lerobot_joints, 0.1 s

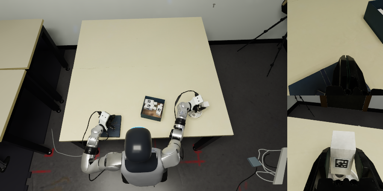R joints -54 -24 -23 36 27 21 -66, 346 -419 115, 17 -92 -35, -98 -19 3, 35. L joints -3 58 16 -27 -49 40 -23, 298 176 104, 74 -51 -44, -56 -83 1, 0. Camera -108 -12 1171, 46 -1 -89, -4 -100 -1
{"right_j1.pos": -53.8, "right_j2.pos": -23.8, "right_j3.pos": -23.3, "right_j4.pos": 36.0, "right_j5.pos": 26.6, "right_j6.pos": 20.5, "right_j7.pos": -66.1, "right_grip.pos": 43, "left_j1.pos": -2.8, "left_j2.pos": 58.0, "left_j3.pos": 16.1, "left_j4.pos": -27.0, "left_j5.pos": -49.2, "left_j6.pos": 40.2, "left_j7.pos": -23.4, "left_grip.pos": 0}

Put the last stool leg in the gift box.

{"right_j1.pos": -54.0, "right_j2.pos": -23.8, "right_j3.pos": -23.2, "right_j4.pos": 35.3, "right_j5.pos": 27.0, "right_j6.pos": 21.3, "right_j7.pos": -66.3, "right_grip.pos": 19, "left_j1.pos": -2.8, "left_j2.pos": 58.0, "left_j3.pos": 16.1, "left_j4.pos": -27.0, "left_j5.pos": -49.2, "left_j6.pos": 40.2, "left_j7.pos": -23.4, "left_grip.pos": 0}
